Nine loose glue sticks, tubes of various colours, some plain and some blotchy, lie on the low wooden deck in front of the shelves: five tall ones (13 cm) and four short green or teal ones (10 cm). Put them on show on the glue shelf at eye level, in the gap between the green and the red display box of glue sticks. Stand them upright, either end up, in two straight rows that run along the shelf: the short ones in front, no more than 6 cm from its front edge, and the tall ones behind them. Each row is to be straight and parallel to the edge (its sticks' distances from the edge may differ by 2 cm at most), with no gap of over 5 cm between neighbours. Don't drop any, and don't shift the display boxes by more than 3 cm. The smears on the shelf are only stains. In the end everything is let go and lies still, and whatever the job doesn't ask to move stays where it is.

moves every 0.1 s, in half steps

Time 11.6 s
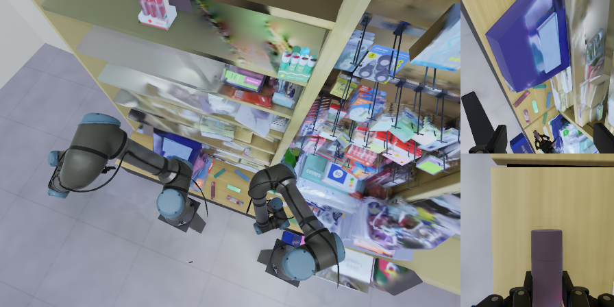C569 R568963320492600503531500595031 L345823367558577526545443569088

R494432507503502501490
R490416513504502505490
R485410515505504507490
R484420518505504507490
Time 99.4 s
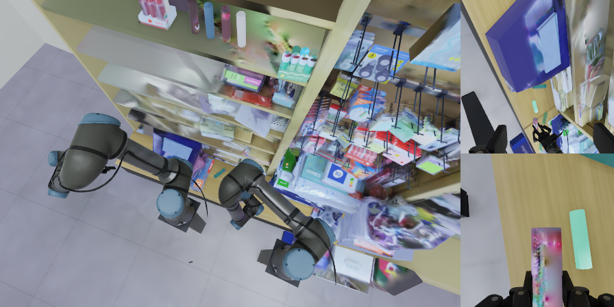C569 R509942341481597514549497587032 L345823367558577526545443569087

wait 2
R498476505504502500490
R497454508507504501490
R497422514512508503490
R498406516514510507490
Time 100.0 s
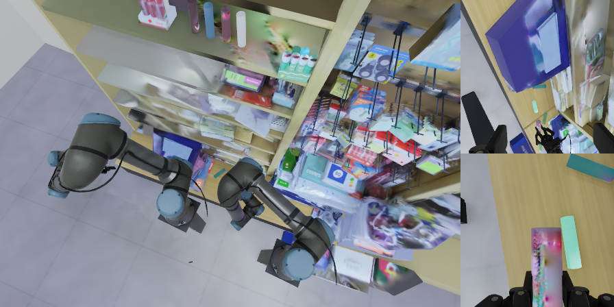C569 R508932343480596520552493585032 L345823367558577526545443569087

R500386520517514508490
R500376522517514510490
R499370524517514510490
R500368522517514510490
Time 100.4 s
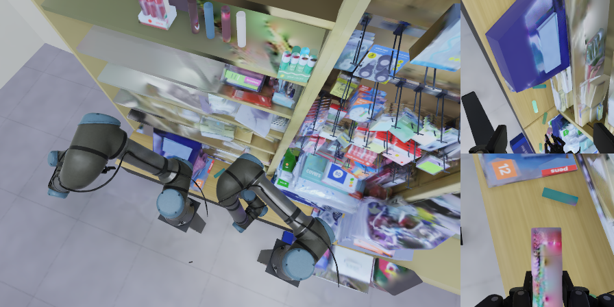C569 R509910347477592532560487579032 L345823367558577526545443569087

R499368522515514509490
R499368522515512509490
R499368524515512509490
R500370522517512508490
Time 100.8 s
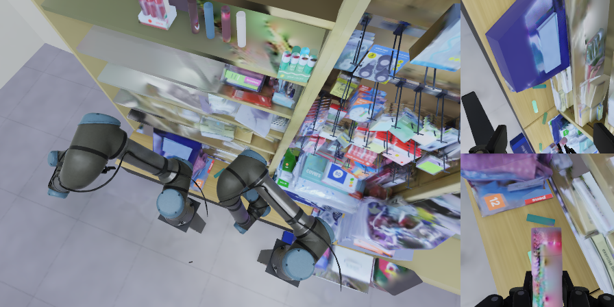C569 R509885351475587543567484572032 L345823367558577526545443569087

R500370522517512508490
R499368522517512508490
R499368524517512508490
R499368524517512508490
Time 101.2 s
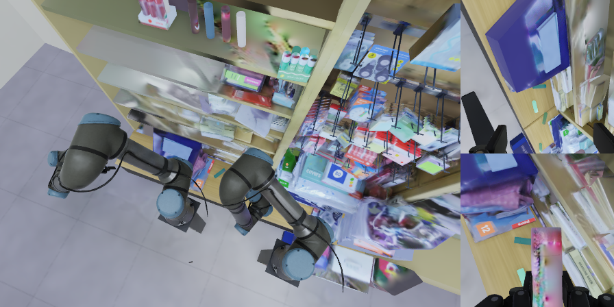C569 R509861356474580554573480565032 L345823367558577526545443569087

R501368523517512508490
R500368522517514510490
R500368522517514510490
R500370522519514509490
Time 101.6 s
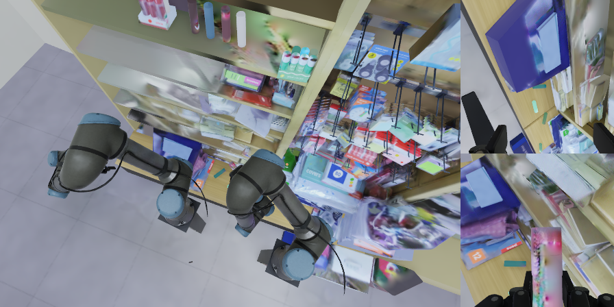C569 R509837360475572565580478556032 L345823367558577526545443569087

R500368522519512509490
R500370522519512509490
R501370523519512509490
R501370523519514509490
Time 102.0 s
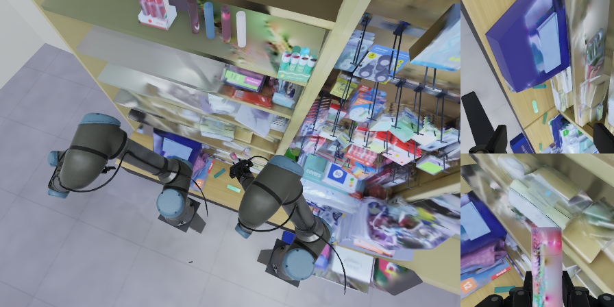C569 R509813364477562575585476546032 L345823367558577526545443569087

R502368521519514509490
R502368521521512508490
R502368521521512508490
R503370523522512510490
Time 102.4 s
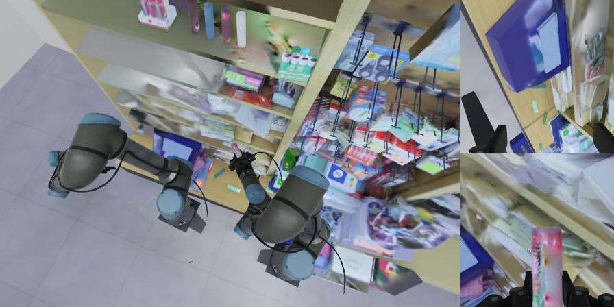C569 R510789368480550584590476536032 L345823367558577526545443569087

R501366523522514510490
R501368523522512510490
R500366522522512510490
R502368521520512511490
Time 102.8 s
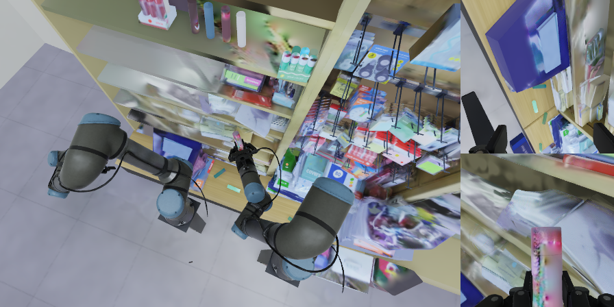C569 R511764372484537592594478525032 L345823367558577526545443569087

R500366520519512509490
R500366522519512509490
R500368520518512507490
R502368519517512508490
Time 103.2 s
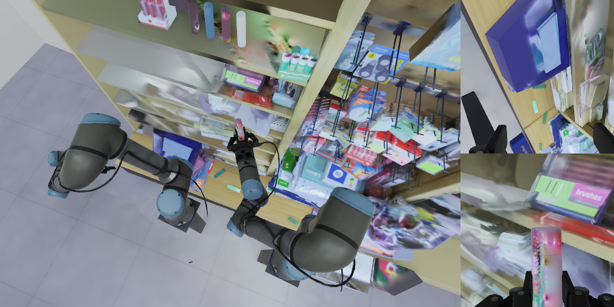C569 R511740376490525596597481515031 L345823367558577526545443569087

R501366517517512508490
R502366519517512508490
R502368519515512509490
R502368521515512509490
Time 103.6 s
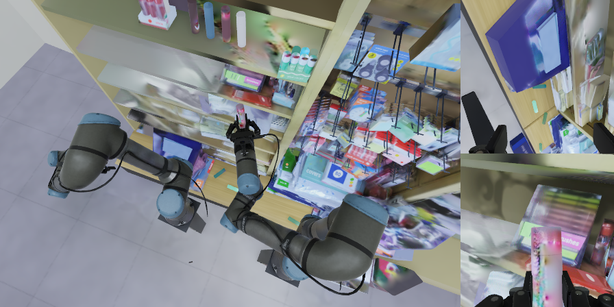C569 R512716379497515599599485506031 L345823367558577526545443569087

R505366522515512509490
R506368524515512509490
R508368529515514509490
R508370534517514510490
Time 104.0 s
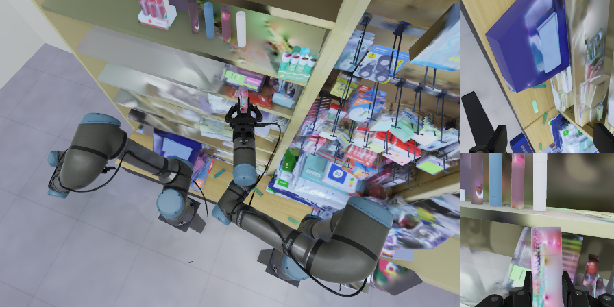C569 R513691384504505600600491496031 L345823367558577526545443569087

R511372541519516509490
R515376546521516508490
R519382555522518506490
R520386563521518504490
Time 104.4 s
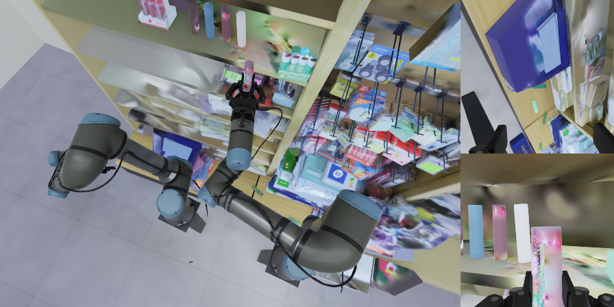C569 R516669393515492599599498485031 L345823367558577526545443569087

R520404568518514501490
R519416566515510500490
R514438559510506498490
R510448554506504499490
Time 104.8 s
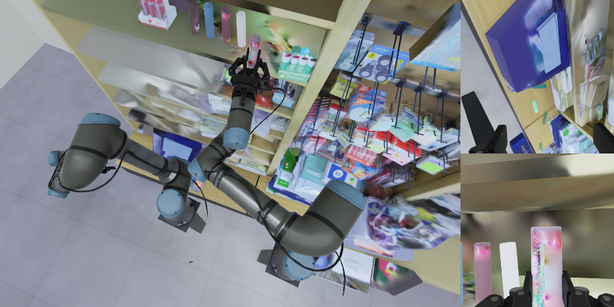C569 R520654404521483596598500478031 L345823367558577526545443569087

R507466543
R504474535
R500488520
R498496512
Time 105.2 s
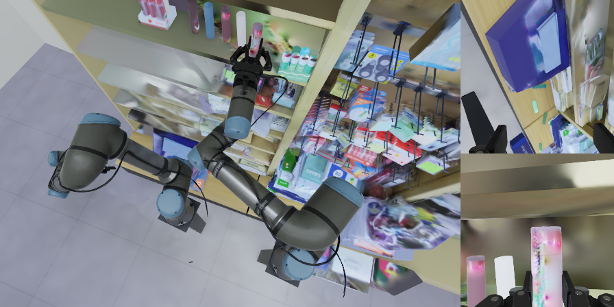C569 R521649409522482596598500478031 L345823367558577526545443569087

R497502503
R497502503
R496502502
R496502502
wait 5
R502502510
R504506520
R509508527
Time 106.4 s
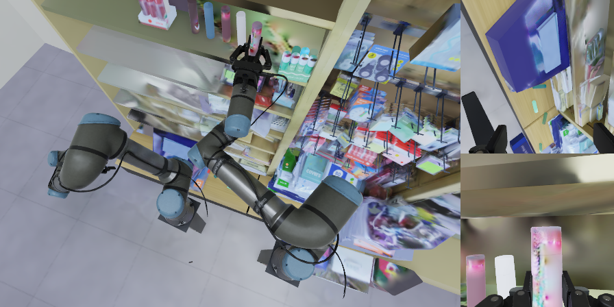C569 R521650411521483596598500478031 L345823367558577526545443569087

R509508527
R509506527
R507506527
R508508525
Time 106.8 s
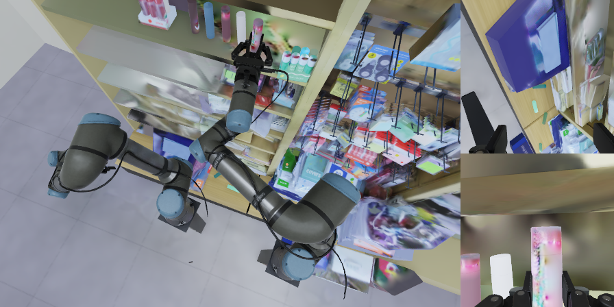C569 R523651416521483596598500478031 L345823367558577526545443569087

R508508525
R508510525
R509508527
R509510527
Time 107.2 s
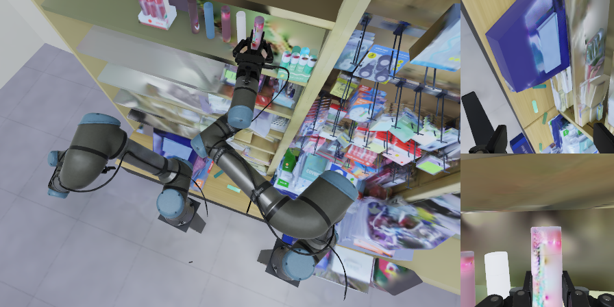C569 R524653421521483596598500478031 L345823367558577526545443569087

R509510527
R508510525
R508510525
R508512525
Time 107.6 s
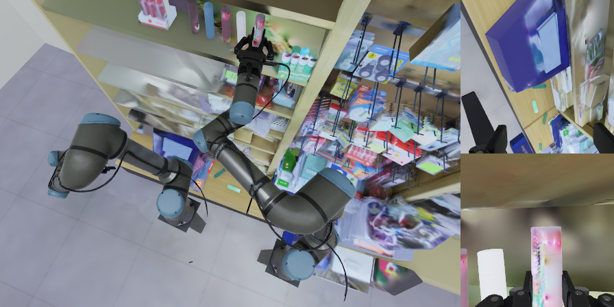C569 R525655425521483596598500478031 L345823367558577526545443569087

R508514525
R508514523
R508514523
R506514519
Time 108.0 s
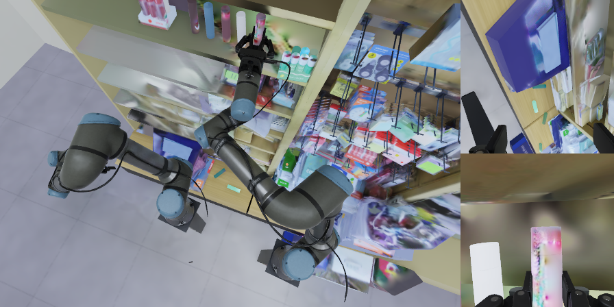C569 R526657430521483596598500478031 L345823367558577526545443569087

R507516517
R505514511
R506514508
R504510505
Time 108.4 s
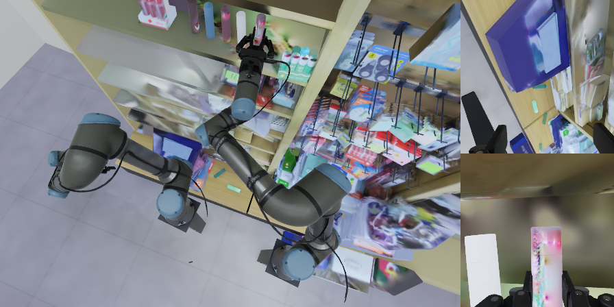C569 R527660432521483596598500478031 L345823367558577526545443569087

R503510503
R501508502
R501508502
R503506501500502500516
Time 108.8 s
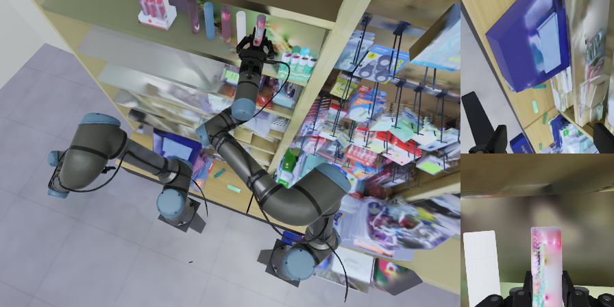C569 R527661432522482596598500478031 L345823367558577526545443569087

R503504501500502500516
R503502501500502500516
R500500500500500500510
R497490484
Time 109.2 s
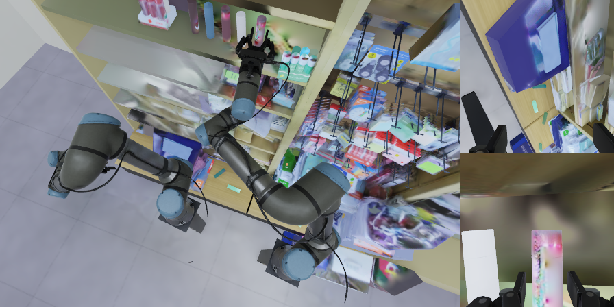C569 R527661432522482596597500478047 L345823367558577526545443569087

R493480468
R489462444496500500500
R486456432492500501500
R485448419478500505506
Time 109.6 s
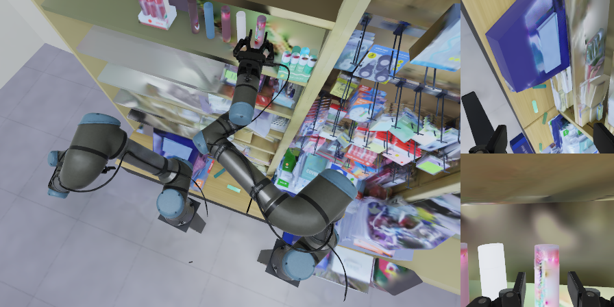C569 R524655422522487597597499478048 L345823367558577526545443569087

R485448417469502509506
R485448419463502509505
R484450422465502509500
R489460437466500508500
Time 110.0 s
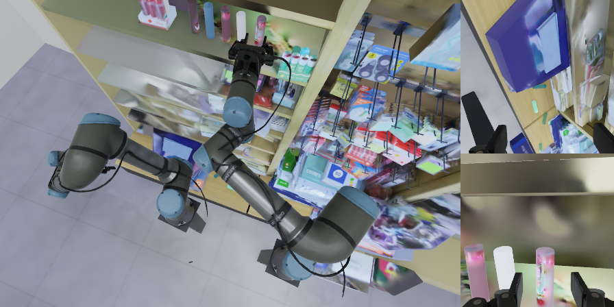C569 R521647408523510597597499477054 L345823367558577526545443569087

R493464449469500509500
R498480475483500505500
R499488487493500505500
hold
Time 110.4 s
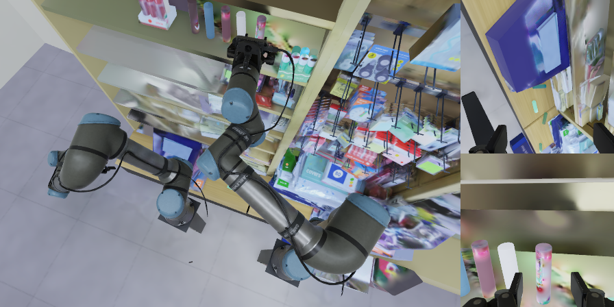C569 R520643404522521595597500477054 L345823367558577526545443569087

hold
hold
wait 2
R487534499493496499500
R450628495473484498500
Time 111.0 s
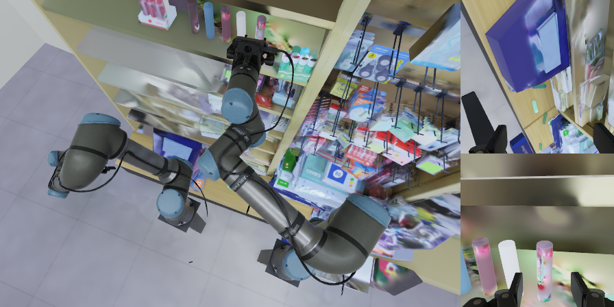C569 R519647404521524595598499479054 L345823367558577526545443569087

R414748476446472497500
R435696475458478498500
R448724448450480500500
R465732428448486500500
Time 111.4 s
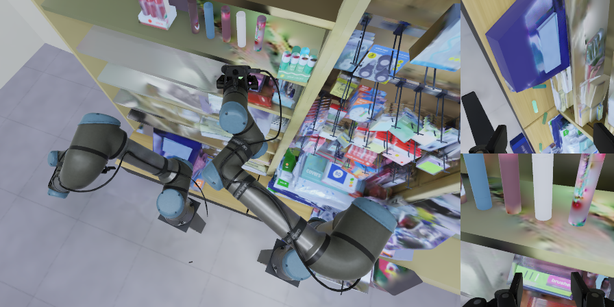C569 R507687397508551586600494494054 L345823367558577526545443569087

R473700436454488500500
R489612455473496498500
R497540484488498498500
R499532487491500499500
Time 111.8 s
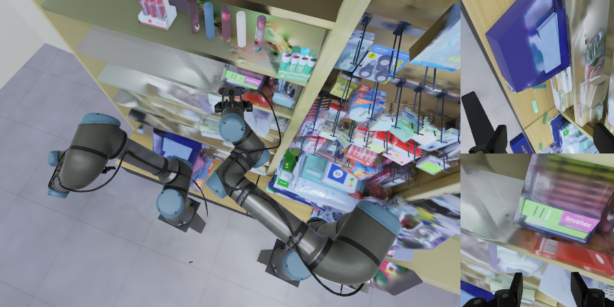C569 R504709389505566575600493499054 L345823367558577526545443569087

hold
hold
hold
R493518503498500501500
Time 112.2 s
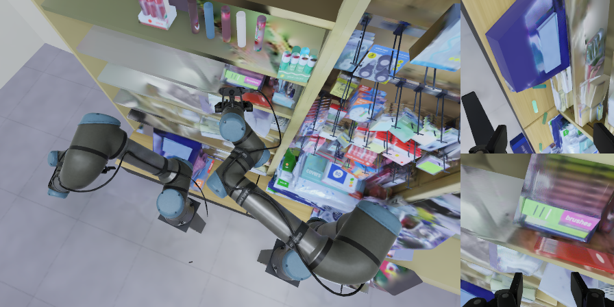C569 R504709389505566575600493499054 L345823367558577526545443569087

R471570512491500504500
R444646522479500507500
R423728524467502510500
R417790515457504512500
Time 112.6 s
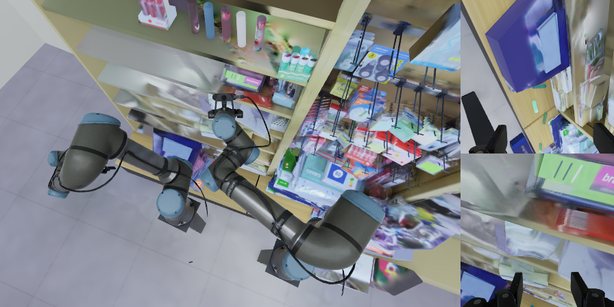C569 R494738393502576565600498499054 L345823367558577526545443569087

R446704506469502509500
R456730493465504510500
R462780473458508514500
R471748473461510510500
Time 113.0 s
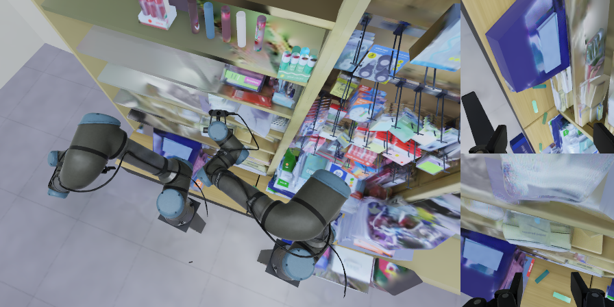C569 R485784391498590544600505495054 L345823367558577526545443569087

R486746452459512511500
R499770426453516513500
R502738434461512510500
R515716418460514508500
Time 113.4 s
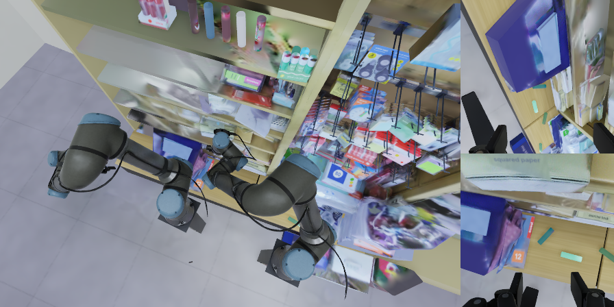C569 R484826380494598521599509486054 L345823367558577526545443569087

R525716400458516509500
R524692409462516507500
R530654411468514507500
R533636410469516504500
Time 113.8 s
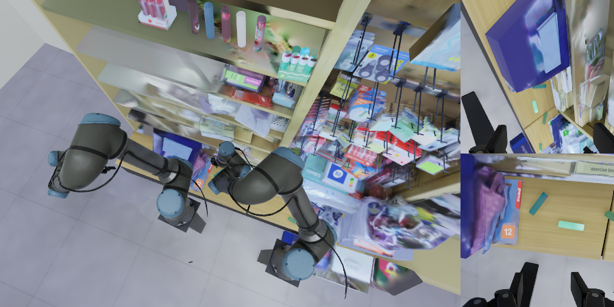C569 R488859364490599499596510474054 L345823367558577526545443569087

R542652393466518506500
R527590430477512503500
R512540467490504502500
R504512490
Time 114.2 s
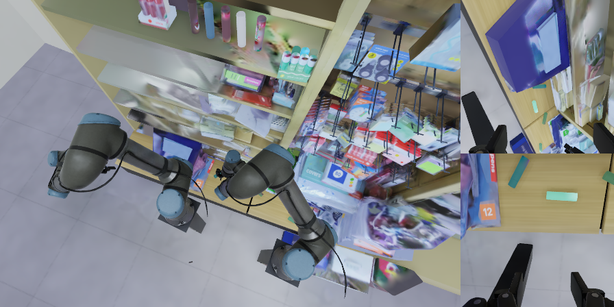C569 R493874353487598487594508467054 L345823367558577526545443569087

R502502499
R503502497
R503502497
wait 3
R498508505501502497500
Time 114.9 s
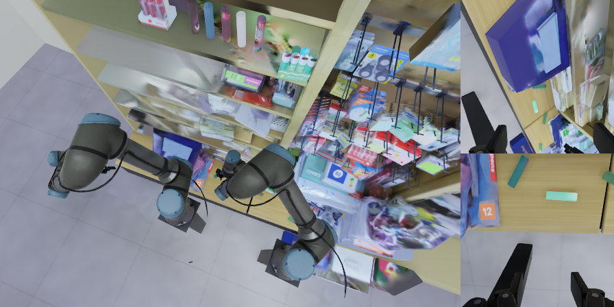C569 R493875352487598487594508467054 L345823367558577526545443569087

R487526521502506495500
R471552545503512492500
R460580565504518490500
R451604579507522486500
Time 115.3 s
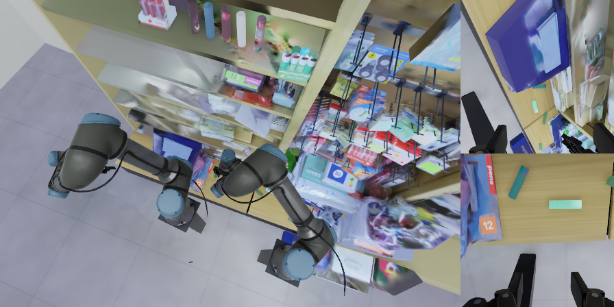C569 R488885361491599490591504459054 L345823367558577526545443569087

R448624587509526485500
R446640588511530485500
R451654584513532484500
R457660577515532483500
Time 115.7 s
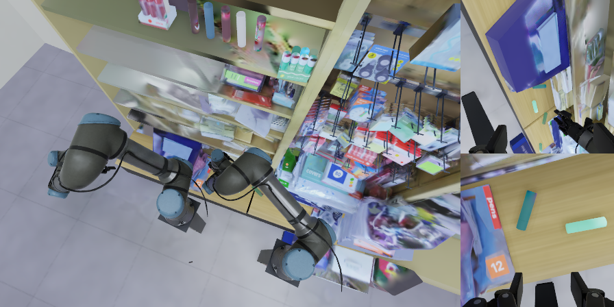C569 R478911377500600498582499443054 L345823367558577526545443569087

R465660567515532483500
R471652556515532485500
R481640543514530487500
R489622531513526490500
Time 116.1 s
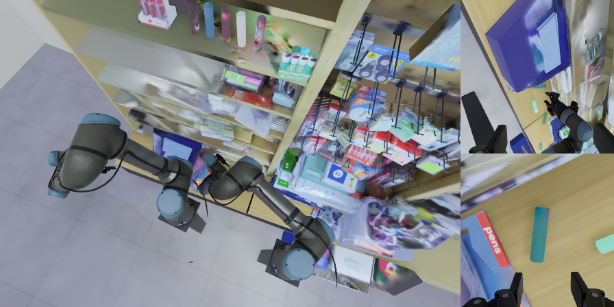C569 R474938386510599506569498428054 L345823367558577526545443569087

R496602521512522493500
R497576514510516493500
R501546508507510497500
R500520504
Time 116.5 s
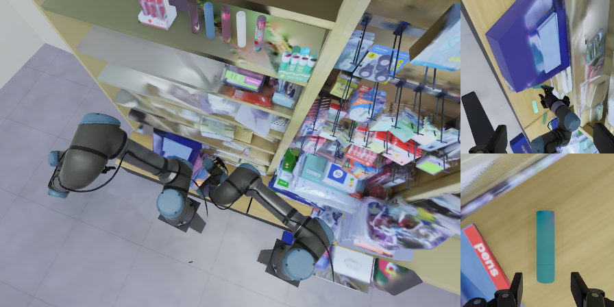C569 R474951389514598511562500421054 L345823367558577526545443569087

R501504502
hold
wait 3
R504506505
R510514509
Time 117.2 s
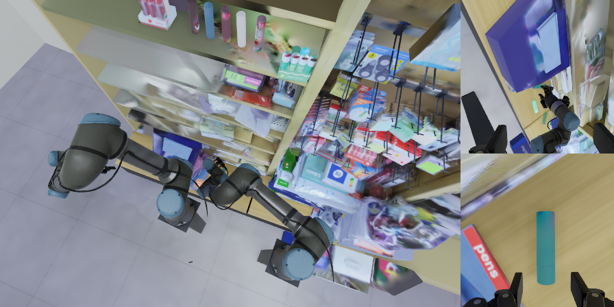C569 R474952389514598511561500421054 L345823367558577526545443569087

R516522513
R518524512
R515526511499502498500
R515526509
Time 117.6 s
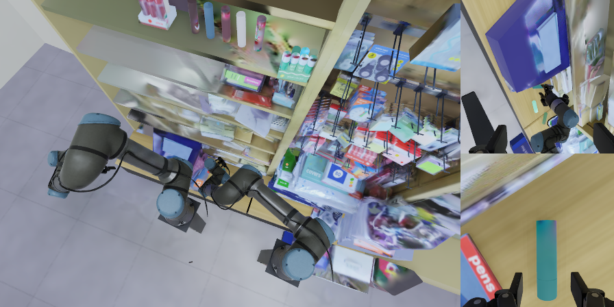C569 R477956391514598511561500421054 L345823367558577526545443569087

R515526509
R515526509
R512528508
R511528506
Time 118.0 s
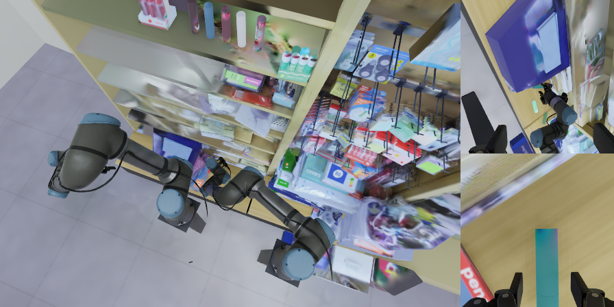C569 R479961393514598511561500421054 L345823367558577526545443569087

R509526505
R506524504
R505520502
R505518502
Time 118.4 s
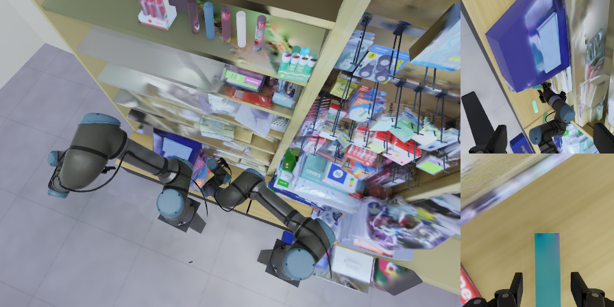C569 R480965393514598511561500421054 L345823367558577526545443569087

R503514503
R501510502
R502506499498500501460
R502504499498500501460
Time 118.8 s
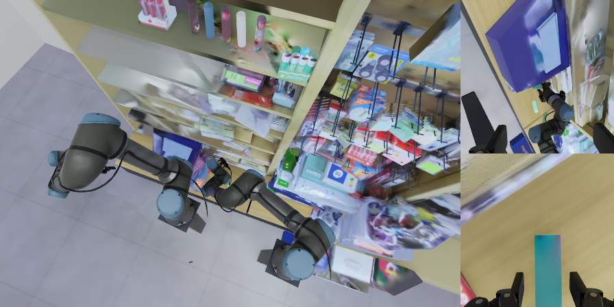C569 R480966394514598510561499421044 L345823367558577526545443569087

R502502499500500500460
R500502500500500500464
R502502499500500500473
R500500500500500500473
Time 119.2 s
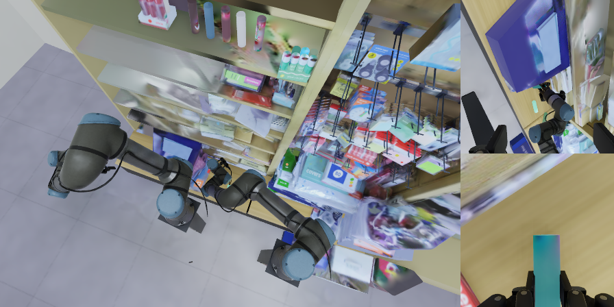C569 R480967394514598510561500421027 L345823367558577526545443569087

R499488498500500500473
R498474496
R497448497501498502490
R493430499504496505490
